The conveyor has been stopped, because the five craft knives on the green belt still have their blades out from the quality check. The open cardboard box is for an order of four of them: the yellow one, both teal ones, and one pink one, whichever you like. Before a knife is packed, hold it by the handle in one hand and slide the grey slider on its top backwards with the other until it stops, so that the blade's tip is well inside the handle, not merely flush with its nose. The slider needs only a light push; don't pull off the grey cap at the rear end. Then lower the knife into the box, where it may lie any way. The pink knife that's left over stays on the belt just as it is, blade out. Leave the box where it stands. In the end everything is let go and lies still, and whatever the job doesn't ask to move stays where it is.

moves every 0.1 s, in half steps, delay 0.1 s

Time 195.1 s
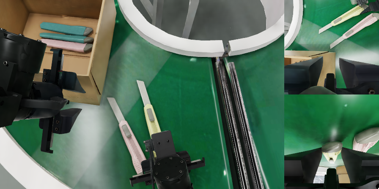C567 R511667284484572568403501476034 L470622299531590529488534407029

R519452466514482478490 L487552435456504498500
R515462468521472468490 L489536449466504499500
R510468475524468461490 L492530457472504499500
R506472479526466459490 L495520468480504500500
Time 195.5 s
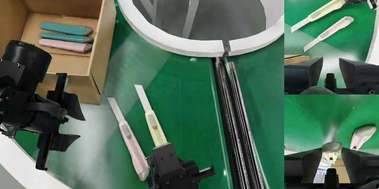C567 R514659277485568572408517465034 L469631289533594504486509401029

R502470484528464459490 L496512478486502499500
R501472486530464461490 L494506484492500501500
R499474488530464461490 L495500490
R497472492532466463490 L495500492
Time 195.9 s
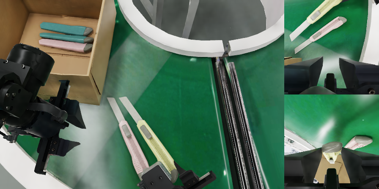C567 R515656273484560579425545451034 L468633286533594498484503401029

R494470497535466464490 L495500492
R488470501537464466490 L495500494
R484468502537464468490 L498498496
R477468506539462472490
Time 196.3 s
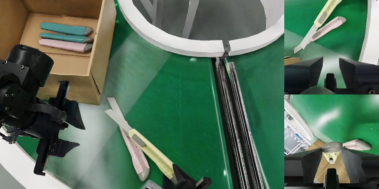C567 R514653271479548585450569448034 L468633286533594497485502401029

R475468511542464474490
R472466517544464475490
R468464521546464477490
R464464524548462481490
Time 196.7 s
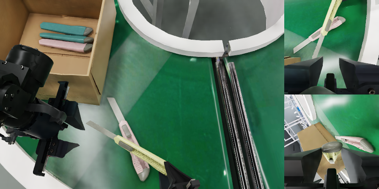C567 R510650273466533588474587458034 L468633285533594497485502401029

R462464522549462483490
R464464522545466485490
R468466517539470486490
R475474513531476489490
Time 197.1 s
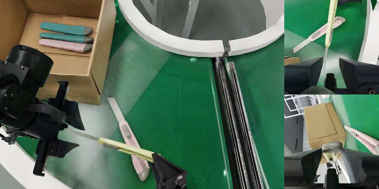C567 R504646277450515585492597478034 L468633285533594497485502401029

R481480508523482492490
R486486505518486494490
R490488503512490497490
R496494500506494497490
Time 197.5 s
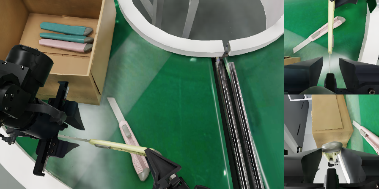C567 R501644279442507581499600490034 L468633285533594497485502401029

R498496498
hold
R498496498
R498496498
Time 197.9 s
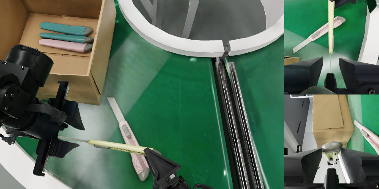C567 R501643279441507580500600492034 L468633285533594497485502401029

hold
hold
hold
hold
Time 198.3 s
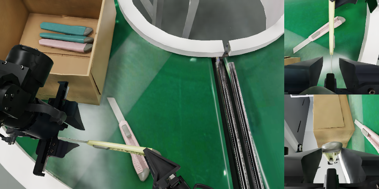C567 R501643279440506580500600492034 L468633285533594497485502401029

L506526501498500496500
L514552501495500492500
L518556502495498492500
L517546506499498492500
L515528507501500492500
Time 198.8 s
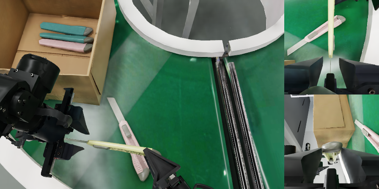C567 R501643279440506580500600492034 L469641285535593494486499401029

L511518505
L506508503500500496481
L504506500498500498481
L502504500498500498489
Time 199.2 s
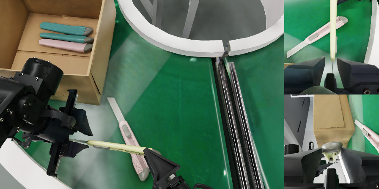C567 R501643279440506580500600492034 L471644286537593495486500401017

hold
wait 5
L508498499
R498500498 L514498497
R494500497500498502490 L526496495500502496500
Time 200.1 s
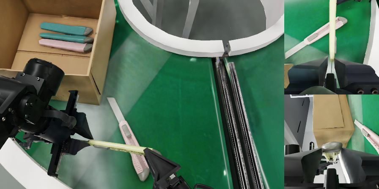C567 R501643279440506580500600492034 L471645285538592493486499401011

R492498497500496500490 L534494495
R489498495500494500490 L544492494501502494500
R485500493500492500490 L555490490501502492500
R481500490500490500490 L561488490499502488500
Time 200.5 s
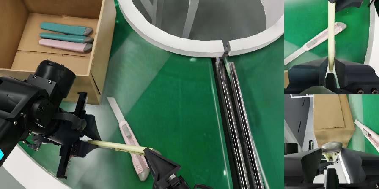C567 R501643279441506580500600492034 L476645284538592494485499401011

R475498487500486500490 L575484484496504484500
R468496485500482500490 L583482482496506480500
R464496482502480500490 L586480479496506478500
R460496480502478500490 L592478477496508476500
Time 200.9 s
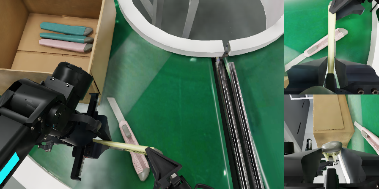C567 R502643279442507581500600491034 L482645284537593494485500401011

R456494478502476500490 L596476474495508474500
R451494475502474502490 L598474474495510472500
R447494473502472502490 L604472471495510470500
R445492471502470502490 L607470469495512468500
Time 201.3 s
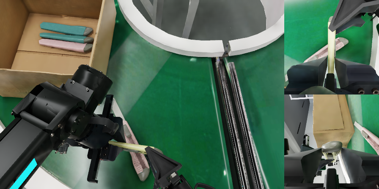C567 R501643280442507581500600492035 L490644283537593495485500401012

R442492468502468502490 L611468469493512467500
R440492466500466502490 L605468469493514467500
R436492464502464502490 L601468466492514465500
R434492462502462502490 L591466467494514464500
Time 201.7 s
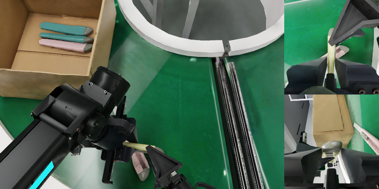C567 R502643280443508582500600491034 L496644282537593495486500401013

R434490462502462502490 L589464467494514464500
R434490462502462502490 L589464467494516462500
R434490460502462502490 L589464467494516462500
R434490460504462502490 L589464467494518462500
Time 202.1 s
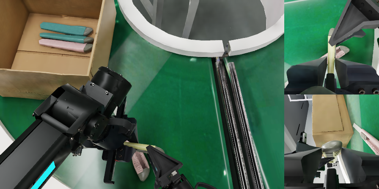C567 R502644280443508582500600490034 L496645283537593495487499401013

R434490462504462502490 L589464467494518462500
R432488463504462502490 L589464467494518462500
R432488461504462504490 L587464465494518462500
R432490461504462502490 L587464465494518462500
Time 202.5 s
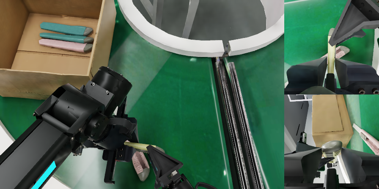C567 R502644280443508582501600490034 L496645283537593495487499401013

R446490467504470502490 L561474472495512472495
R463494476504478502490 L536482478498508482490
R474496481504486502490 L518490482499506490490
R487498489502492502490 L501498490500502496490
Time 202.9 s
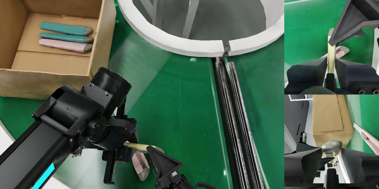C567 R502643280443507582500600491034 L496644282537593495487500401013

R489498491502494502519 L499500492500502498490
R491498495500496502519 L500500496
R498498496500498502513 L498498498500502500504
R508504499 L496496500
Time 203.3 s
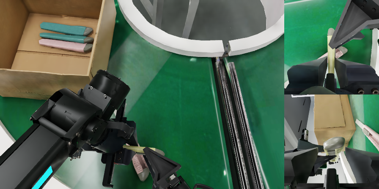C567 R501643279440505580499600493051 L496645281538592495487500401012

R522504496 L482490506504500500500
R533504493 L469484511508500499500
R551502489 L456464525516498500500
R565502483 L453450535524498504500
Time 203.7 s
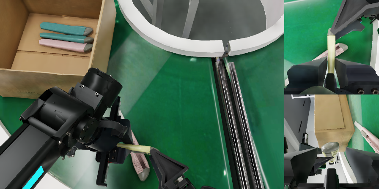C567 R505643277440506580499600492052 L492642282538592497487502401012

R561502484 L447432550535496507500
R547502485 L444418560541496508500
R529502491 L445410570545494509500
R519504494 L445412572545494509500
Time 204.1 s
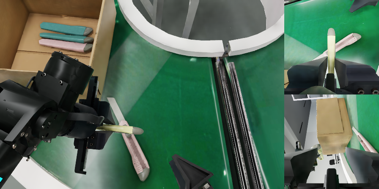C567 R516642275440505580498600492052 L483629292536592518490523403012

R510504497 L444422580545494509500
R506504497 L443430588545494507500
R504504500 L442446600543496506500
R502506500 L442456606541496506500
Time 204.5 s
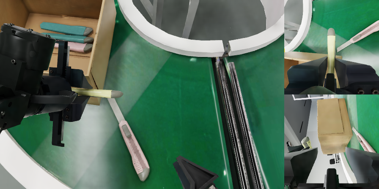C567 R517642274440505580498600493052 L473615306531585543493547412012

R502506500 L445472612539498504500
R502506502 L447480614536500502500
R502506502 L450486618532502501500
R502504500 L453492615530502501500
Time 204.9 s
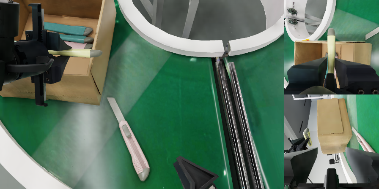C567 R517642274440505580498600493052 L462612326529575560494564423012

L455502613528502499500
L457506613528502499500
L457518609524502500500
L458528605520502502500
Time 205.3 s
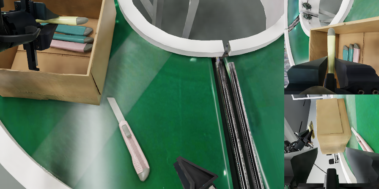C567 R517643274440505580499600492052 L453616347530565570495574433012

L470556581510502501500
L480580560500502502500
L491596533490502503500
L497604512482502504500
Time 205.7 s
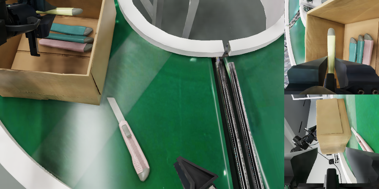C567 R517643274440506580499600492052 L447630361529564571496575434012

L500596500480502504500
L499588494482502504500
L499570494484502504500
L499558494488502503500
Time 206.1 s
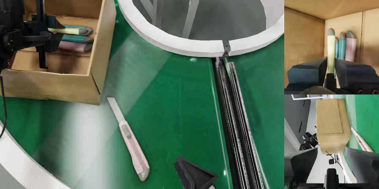C567 R517643274440506580499600492052 L447649361529574561494565424012

L499548494490502503500
L500536498492502503500
L500524500
L502514500
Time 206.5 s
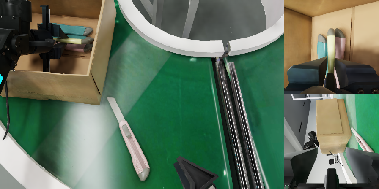C567 R517643274440506580499600492052 L446658359528579554494558419012

L502504504
L500500504
L501494506
L499494506
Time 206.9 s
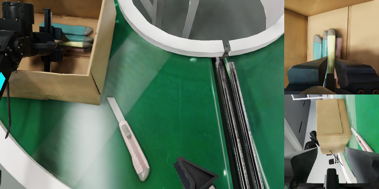C567 R517643274440506580499600492052 L447660359528580553493557418012

L499494506
L501492506
L500494504
L498496502
hold
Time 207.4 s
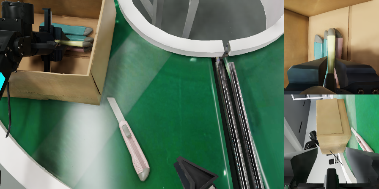C567 R517643274440506580499600492052 L447659359529579554493558419012

hold
hold
L500502500498500500519
L500502500498500500519
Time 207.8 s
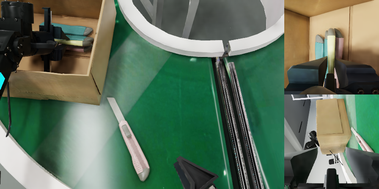C567 R517643274440506580499600492052 L447659359529579555493559419014

L500500500498500500512
L500502498
L500484502504500500500
L501468506508500499500
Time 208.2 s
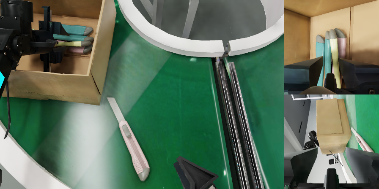C567 R517643274440506580499600492052 L447658359529579554493558419029

L501438512516500498500
L502416516522500498500
L501394514526500497500
L501382512528500497500
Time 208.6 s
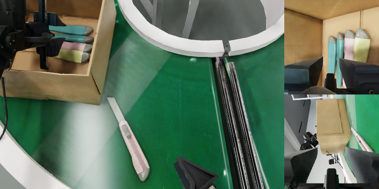C567 R517643274440506580499600492052 L447647361529573562493566426029

L502376502526500497500
L503378494524498496500
L518400458512498497500
L531420429502500498500
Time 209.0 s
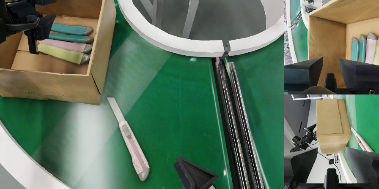C567 R517643274440506580499600492052 L447623360530562573494577437029

L545444407492500499500
L548460399484500500500
L545478393478498502500
L543488391476498502500
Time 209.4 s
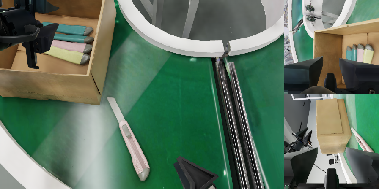C567 R517643274440506580499600492052 L456612342531565570493575434029

L543492389474496503500
L545492387474496501500
L538494400476496500500
L531494412480496502500
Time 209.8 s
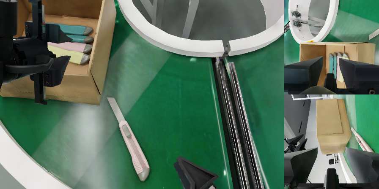C567 R517643274440506580499600492052 L466609321530575560492564424029

L521498433484496502500
L517500446486496501500
L510500463490496501500
L503500474492496501500
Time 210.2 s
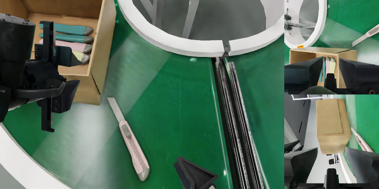C567 R517643274440506580499600492052 L471608309529580553491557418029

L501500486
L497500494
L498500496
L498500496
